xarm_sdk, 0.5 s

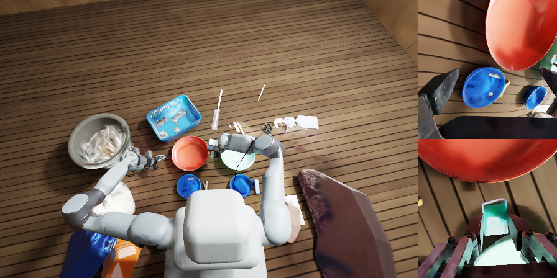R 504 -28 131, 4 21 -98, 97 -23 -1, 32. L 422 328 238, 19 -45 -87, 43 -76 49, 101. Camera 30 13 1517, 40 0 -92, -3 -100 -1
right.set_servo_cartesian([504.2, -28.1, 131.0, -179.5, -12.6, 76.5])
right.set_gripper_position(265)
left.set_servo_cartesian([422.3, 327.7, 237.6, 150.9, 2.8, 27.7])
left.set_gripper_position(845)

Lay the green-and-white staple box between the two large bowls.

right.set_servo_cartesian([527.5, -24.1, 61.5, -179.9, -11.9, 77.7])
right.set_gripper_position(0)
left.set_servo_cartesian([422.4, 327.6, 237.7, 150.9, 2.7, 27.7])
left.set_gripper_position(847)
